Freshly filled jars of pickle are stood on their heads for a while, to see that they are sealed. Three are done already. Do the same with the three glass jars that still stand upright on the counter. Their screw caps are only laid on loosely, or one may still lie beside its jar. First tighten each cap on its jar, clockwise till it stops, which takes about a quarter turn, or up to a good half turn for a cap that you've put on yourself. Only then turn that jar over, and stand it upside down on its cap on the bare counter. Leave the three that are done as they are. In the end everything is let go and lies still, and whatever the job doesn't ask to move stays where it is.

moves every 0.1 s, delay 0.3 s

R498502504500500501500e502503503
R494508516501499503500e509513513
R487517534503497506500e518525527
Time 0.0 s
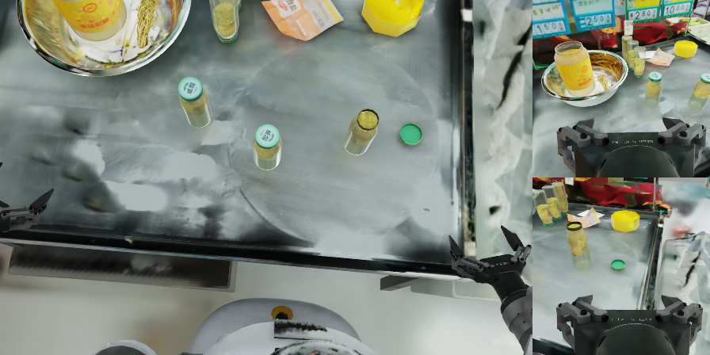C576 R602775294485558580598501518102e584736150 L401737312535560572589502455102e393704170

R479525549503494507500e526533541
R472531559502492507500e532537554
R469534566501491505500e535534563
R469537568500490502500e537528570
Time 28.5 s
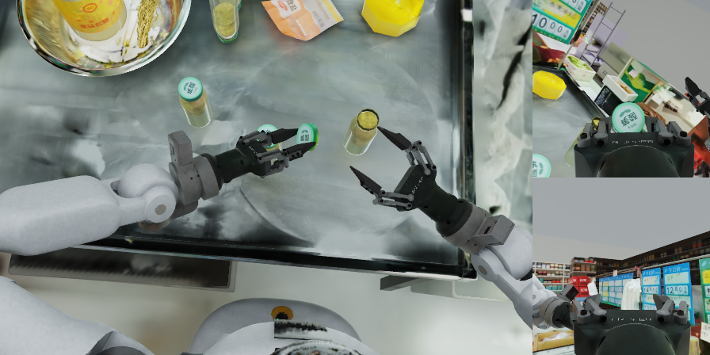C576 R539715317421474555557501582080e649707206 L521744330589520541545442432050e380680272

hold
hold
R501504504500502500500e499505499
R507518515499507500500e495517497
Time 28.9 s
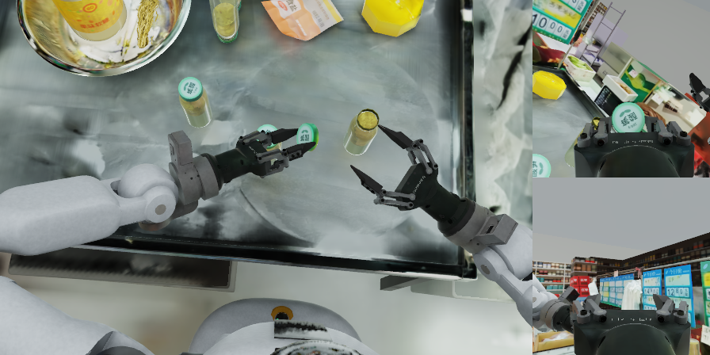C576 R539715317421474555557501582080e648708206 L521744330589520541545442432050e380680272

R515539529496514499500e489532494
R522561538494520499500e482545490
R525576540492524499500e474554487
R525589537491527498500e466559484
R523594528491528497500e459559482
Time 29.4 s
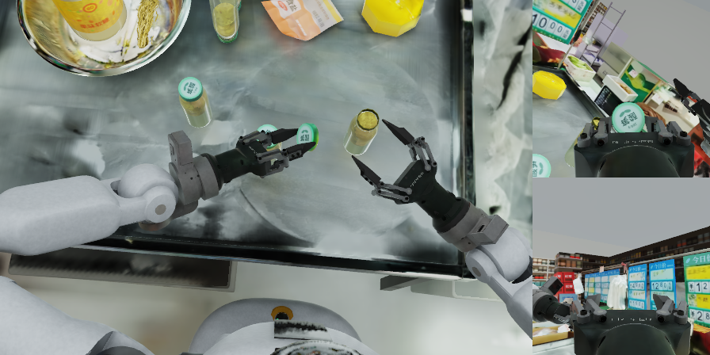C576 R544728327431477569571502571080e643719203 L521744330589520541545442432050e380680272

R518594516490527496500e453555480
R512588505490526496500e450549479
R505576496492523497500e450541481
R498562490494518497500e454532483
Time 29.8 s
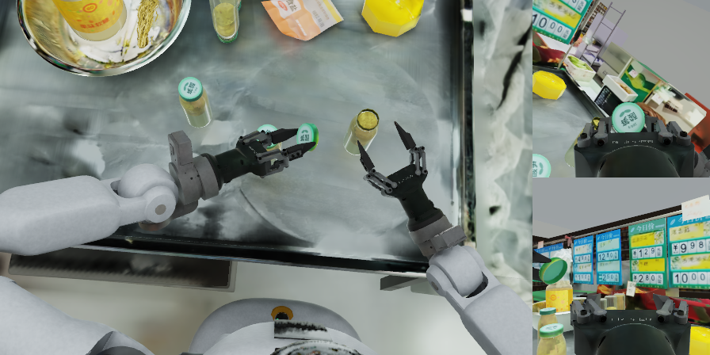C576 R554764339463489592592503538080e629740198 L521744330589520541545442432050e380680272

R496545489495513497500e464522487
R497527492497508498500e478512492
R499511496498503500500e491505497
R501504499
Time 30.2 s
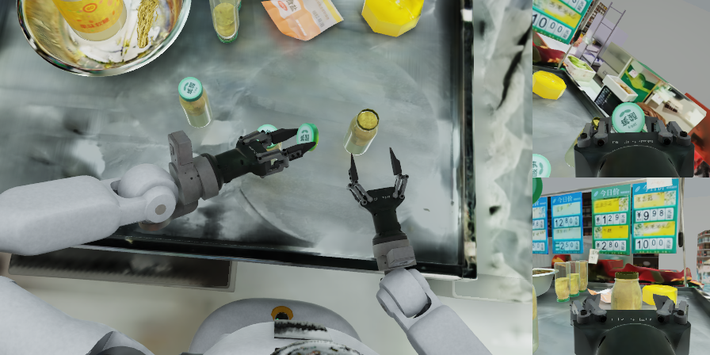C576 R555788336488499599599501512080e613753192 L521744330589520541545442432050e380680272

hold
hold
hold
L503502501499501501490e502499504
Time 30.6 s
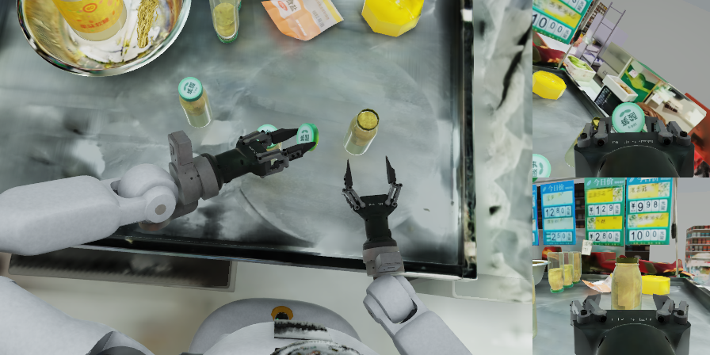C576 R554791335491500600600501509080e608756191 L521744330589520541545442432050e380680273

L508509505498501504490e508495514
L516517510496502508490e517489528
L522524513494503512490e527483538
L525529515493504517490e537477545
L527532516494505520490e547470547
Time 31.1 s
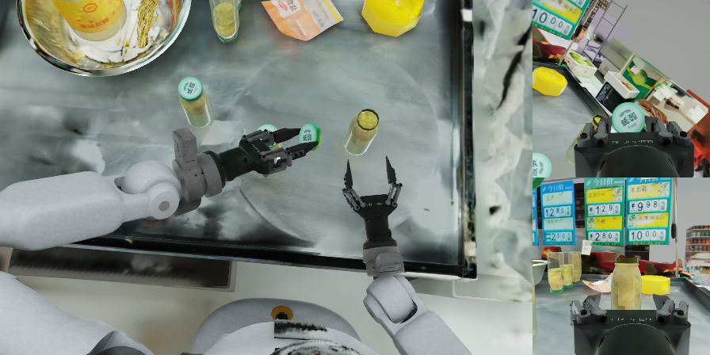C576 R555791335491500600600501509080e608756191 L524748332588527539547442433050e385678278

L527531516495505523490e557464547
L523530515496504526490e564460541
L520524514499504527490e570457534
L516519512501504527490e574457524
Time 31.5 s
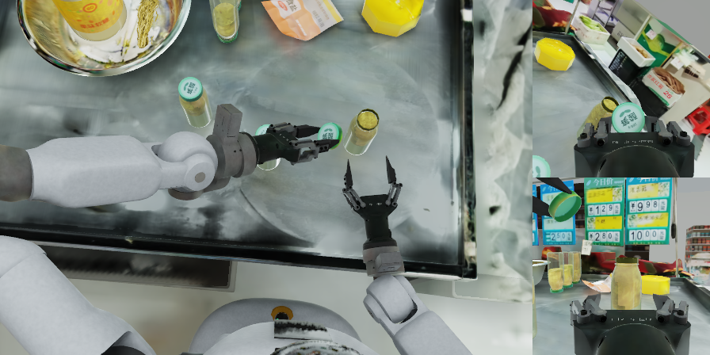C576 R555791335491500600600501509080e608756191 L535761337579554530558450435050e403667294

L511513510502503526490e574458515
L508507509503503525490e571462506
L505503508504502522490e564468499
L503500507504502518490e553475495
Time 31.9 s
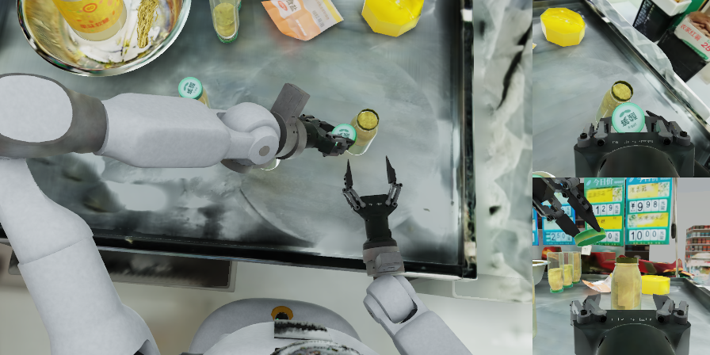C576 R555791335491500600600501509080e608756191 L542770339554580526569475432050e431651304

L500499504503502514490e540482494
L500498504502500508490e524489495
L499499503501500503490e510496498
L498500502
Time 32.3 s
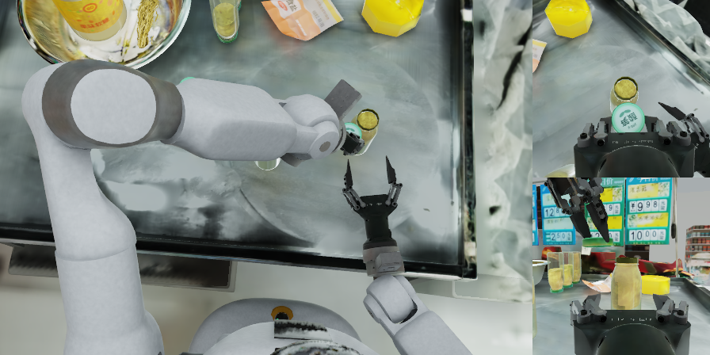C576 R555791335491500600600501509080e608756191 L544771341533590529570497429050e452641304

L498500502
hold
hold
hold
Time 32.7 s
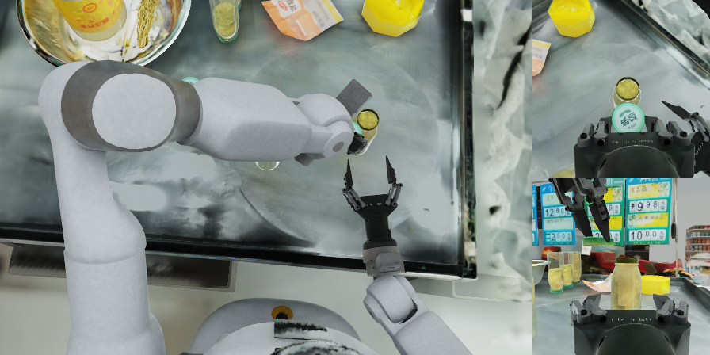C576 R555791335491500600600501509080e608756191 L544770341530591529571499429050e456639303

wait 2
R500500506 L504500503
R500500512 L508501507
R501499516 L510501509e493520511
R500499517 L511501508e488525513
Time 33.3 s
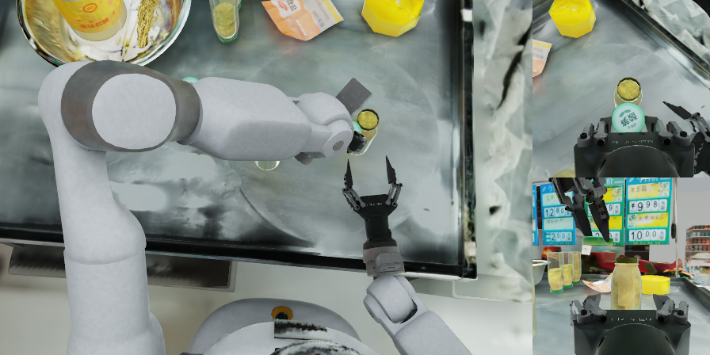C576 R554791336491501600600501509080e608756191 L544770342530591530570500429050e456640304

R500500517 L511500508
R501499517 L512499508
R501499512 L508499506e493519509
R500499512 L508501505e490524510
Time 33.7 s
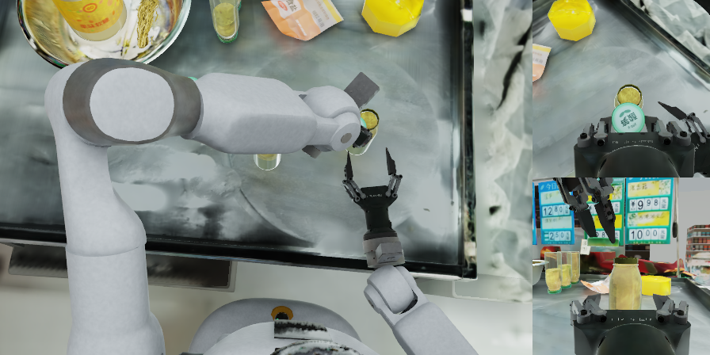C576 R555791342491501600600501509080e608758195 L548771345530591529570500429050e455646307

R498501514 L509502506
R498500516 L510501508
R498500515 L509501508
R498500513 L508502506e499516506
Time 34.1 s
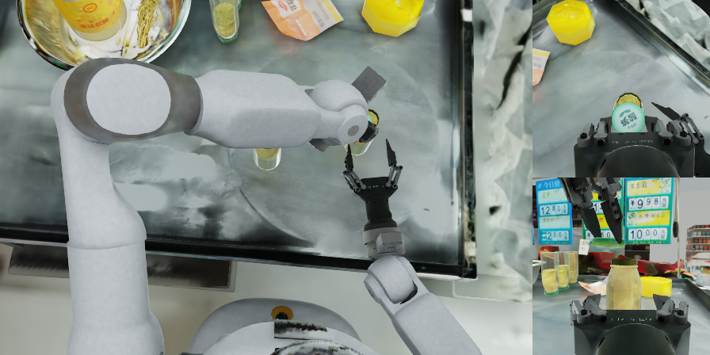C576 R555791346491501600600501509080e606759198 L550771348530591529571500429050e454651309

R498500510 L507501504e496517506
R498500509 L506502503
R498500509 L505503504
R498500509 L504504503
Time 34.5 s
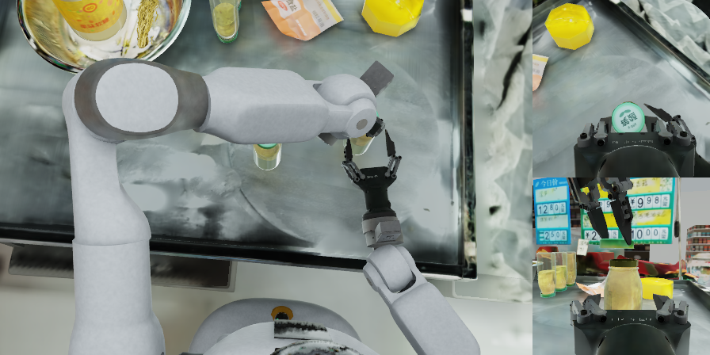C576 R555791351491500600600501509080e605761202 L553772350530591529570500429050e455655311

R498500509 L504504502
R498500508 L504503502e499511503
R498500507 L503504502e499512504
R498500505 L503503501
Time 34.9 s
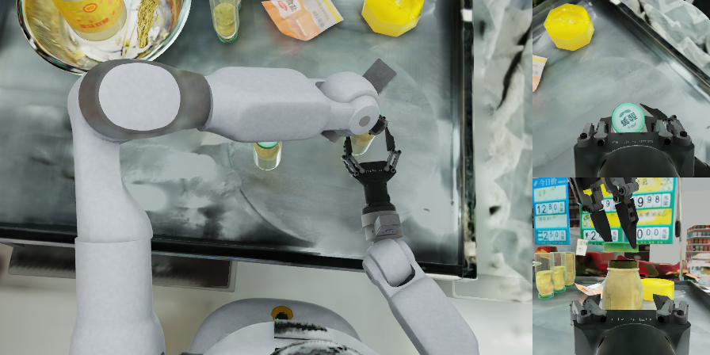C576 R555791354491500600600501509080e604762204 L555773352530591530571500429050e456658312

R498500504500500500460 L501502501
R498500502500500500460 L501503500
R498500502500500500460 L501504499
R499501502500501500460 L501504500
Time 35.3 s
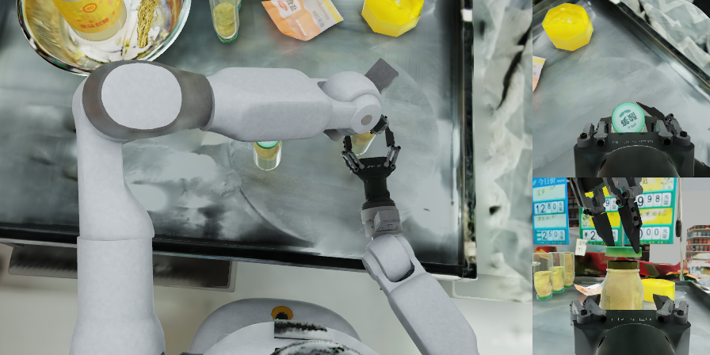C576 R555790356491500600600501509070e604762205 L556774352530591530571500429050e456660312

R499501502500501500460 L501505500
R499501501500500500460 L501505499e498509502
L500505499e498509502
L499506498
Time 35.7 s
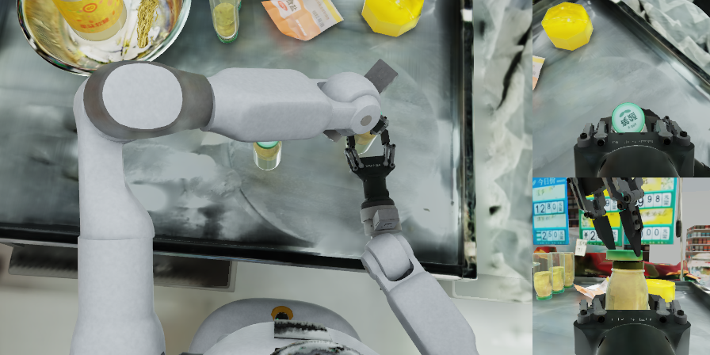C576 R555790356492500600600501508061e603763206 L556776352530591530570500429050e456661313

L498506499
L498507498
L498507499
L498507499
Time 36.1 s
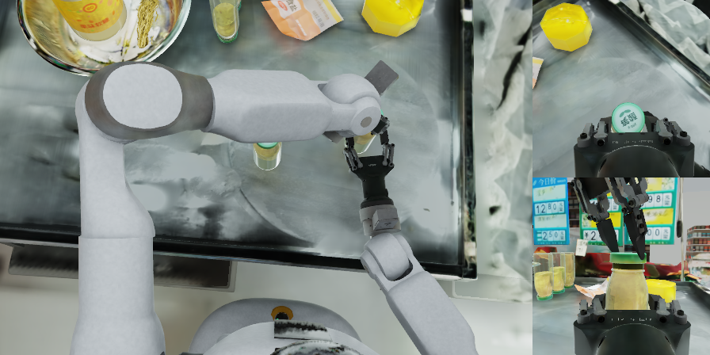C576 R554790357491500600600501509061e603763206 L556777353530590530570500429050e455663313

L499505499
L498503498
L498502498
L499502499
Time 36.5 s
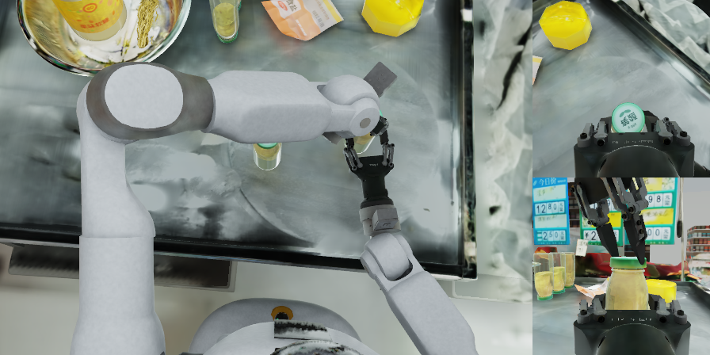C576 R554790357491500600600501509061e603763206 L556778353531590530570500429050e455664313

L499502498
L498502499
L499502499
L499502499
L499502498500508501490
L499502498500516501490
L499501498499519500490
L499501498499519500490
L499501498499519500490e504489497
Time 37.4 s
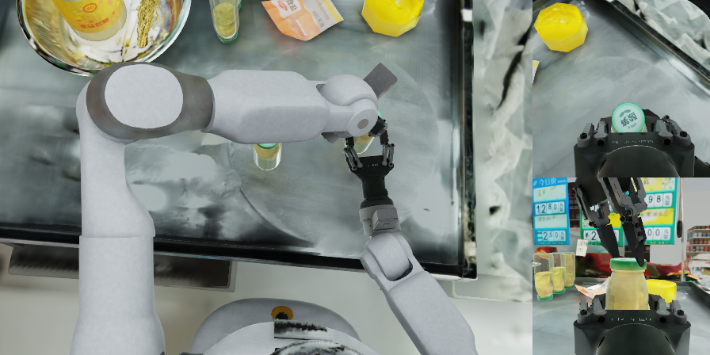C576 R554790357491500600600501509061e603763206 L556778352533590527562501421050e455664313

L499501498499519500490e509486497
L499501499500520501490
L499501499499520501490
L499501499499519500490
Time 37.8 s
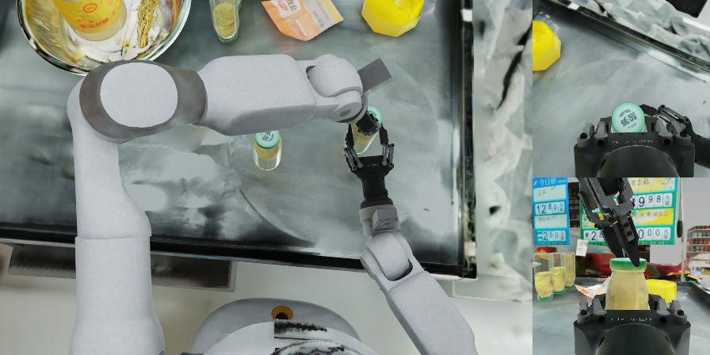C576 R554790356491500600600501509061e603763206 L556778352540590516537501407050e455662313

L500501499499519500490
L500501498500519500490
L500501499500519501490
L500501498500520501490
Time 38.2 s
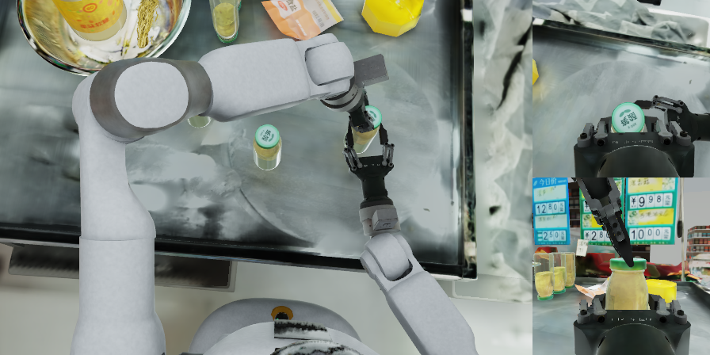C576 R554790356491500600600501509061e603763206 L556778352543590504509500400050e458660312

L500501499499520500490
L500501499499519500490e505518504
L500501499499520500490e504521505
R502500501 L501500498499519499490
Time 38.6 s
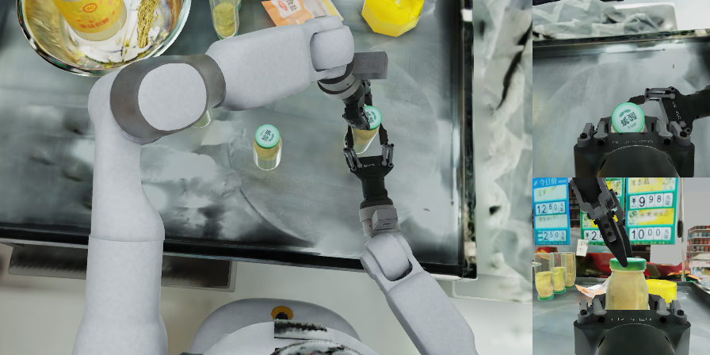C576 R554790356491500600600501509061e603763206 L556778351542591492480501402050e463662312

R502500501 L500500499500519500490
R502500501 L500501499500520500490
R502500501 L500501499499520501490e510530504
R500500500 L500500500500500500490
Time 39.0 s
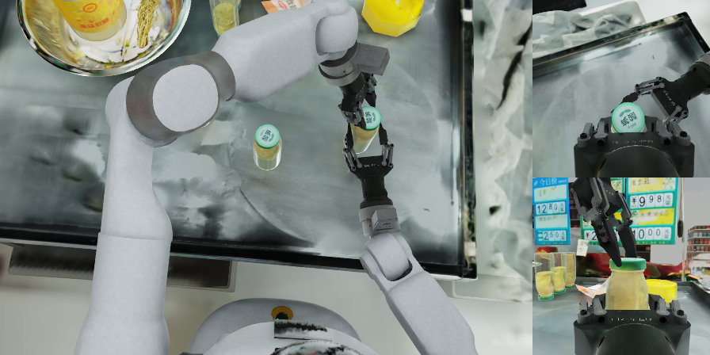C576 R554790356491500600600501509061e603763206 L556779351538591481453501412050e466668314

L500500500500500500490
L498501497500505501490
L499500499500504501490
hold
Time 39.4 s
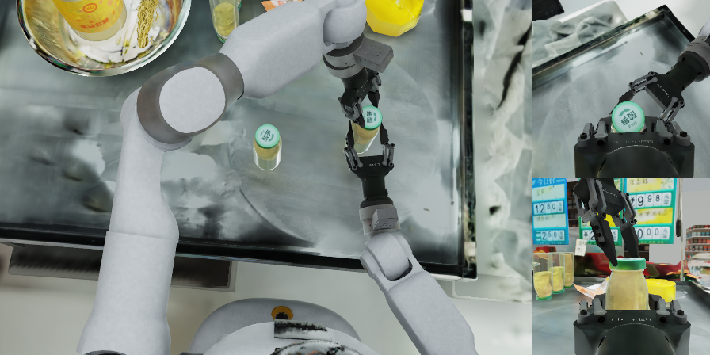C576 R554791357491500600600501509061e603763206 L556779351535591477443501418050e468674314

Le505495499
Le505495499
hold
hold
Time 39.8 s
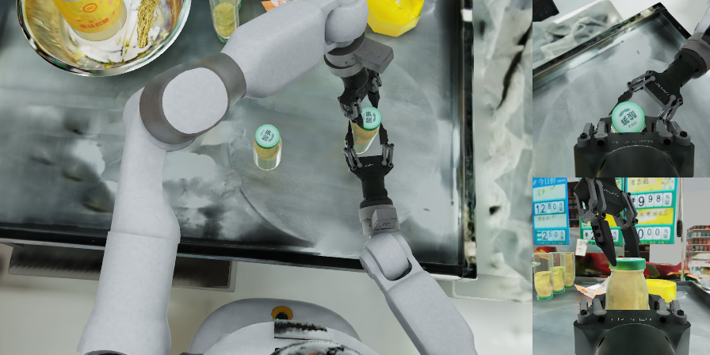C576 R554791357491500600600501509061e603763206 L556779351534591476441501419050e469674314

hold
L500500499500500500532
L500500500500500500532
L498494501500498500529
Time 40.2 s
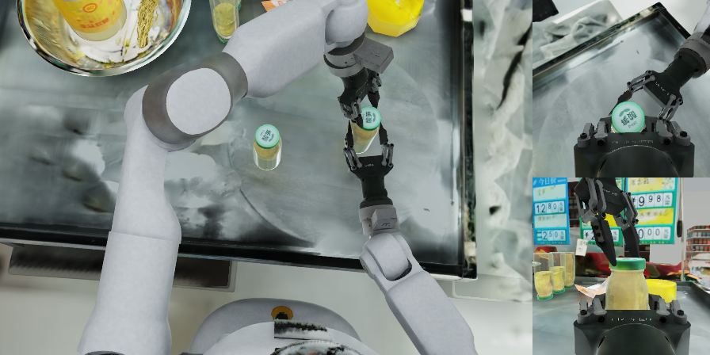C576 R554791357491500600600501509061e603763206 L555779351534591476440501420050e469673314

L498487505500495499512e487498501
L496484507501494500500e482498501
L498483506500494499500
L499484502500495499500
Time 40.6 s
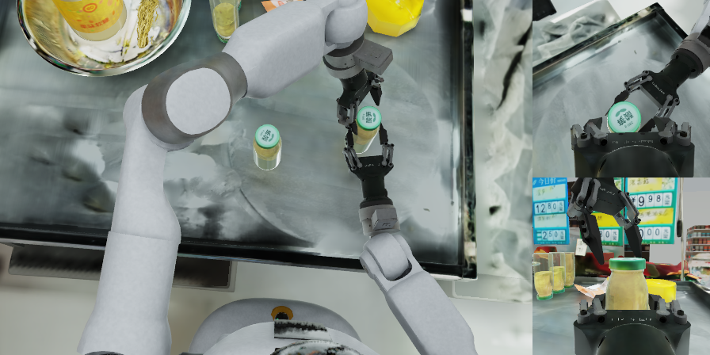C576 R554791357491500600600501509061e603763206 L554777351533591476442500418081e468672314

L497483505501495499500
L497483506501495499500
L498485505500495499500e487499500
R500481500 L499478498500489499513e475493498
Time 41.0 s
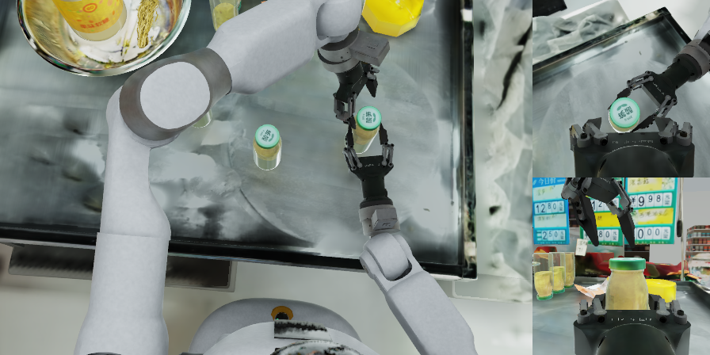C576 R554791357491500600600501509061e603763206 L552772352535591479449500414081e462670314

R500462500 L500470491500483498513
R500464501503499489490 L502472488500486498510
R499478502506499479490 L502480489500490499500
R499493501505499477490 L501487492500492499500
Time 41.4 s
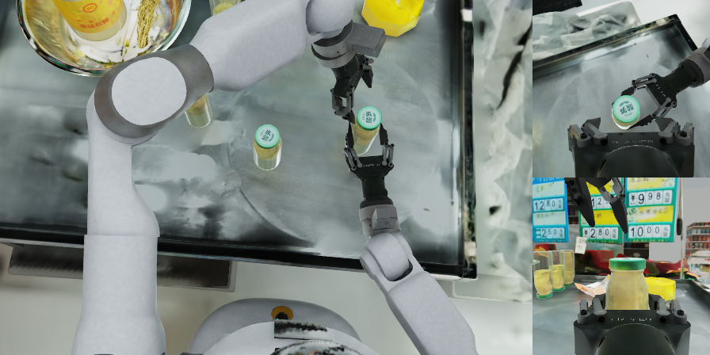C576 R554787356492503600600500508061e604762206 L550764353538591485464500407091e455667314

R498495501504499479490 L501486495501492499500
R500494502503500483490 L501488497501493499500
R499493502503500483490 L501489497500494499500e496484495
R498492502504499481490 L500490498500493499500e498481494
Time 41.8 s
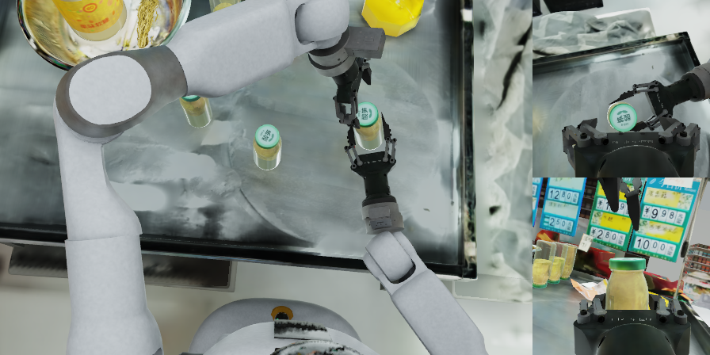C576 R554783356491502600595469509061e608760207 L550758349541591490476500403093e447662312

R499492502504499481490 L498491501502493500500
R500493502504499482490 L499493498501493500500
R499492502504499484490 L499493498500494500500
R499492503504500486490 L501491498500495500500e503479493
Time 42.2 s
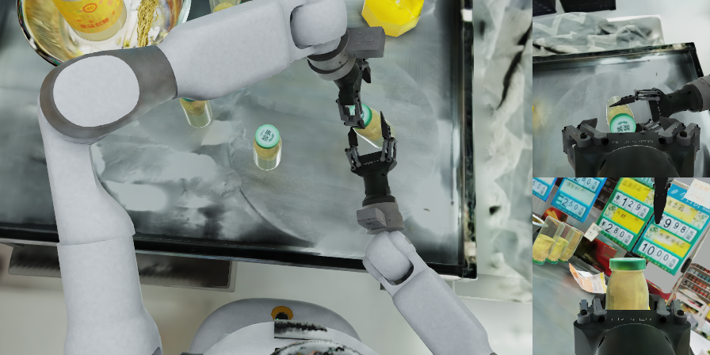C576 R554784356492502600583445508061e611759209 L550755348542590494485500401093e445657311

R499493502503500492490 L501493501501497499500e508476492
R499494502503499489490 L499495503502496500500
R500495502503500481490 L498497501501493500500
R500494503504500478490 L499494499501492500500e501483493
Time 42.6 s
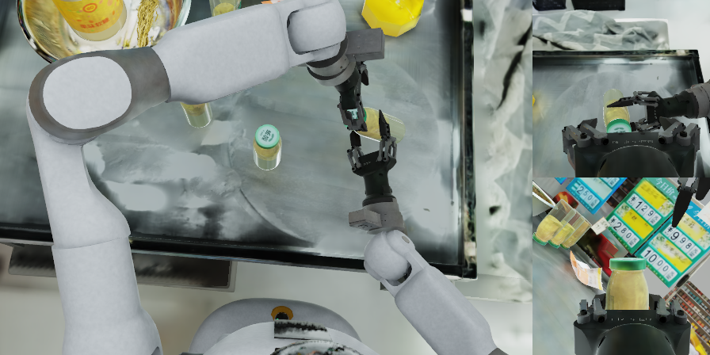C576 R554783356492501600572430507061e614757211 L551752347543590496492500400093e444653309

R498493502504499479490 L500492499501492500500e505478490
R499493502504499480490 L499494501501492500500
R499493502505499466490 L498497500500487500500
R498493502507499452490 L498497500501482499500e500483491
